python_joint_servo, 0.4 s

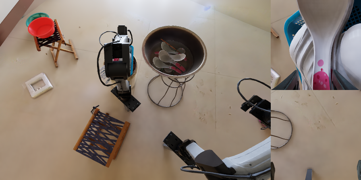R joints -14 76 97 -84 -5 -12, 270 -279 669, 45 -1 -89, 0 -100 1, 98. L joints 45 85 47 -27 -16 33, 195 494 432, 9 48 -87, 29 -85 -44, 41. Camera -133 11 1169, 25 24 -94, 69 -72 0
right.servo_j([-0.238, 1.333, 1.690, -1.468, -0.093, -0.216])
right.gripper.move(0.098)
left.servo_j([0.793, 1.481, 0.813, -0.468, -0.278, 0.581])
left.gripper.move(0.041)

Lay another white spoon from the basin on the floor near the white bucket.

left.servo_j([0.788, 1.378, 1.016, -0.775, -0.191, 0.676])
left.gripper.move(0.048)
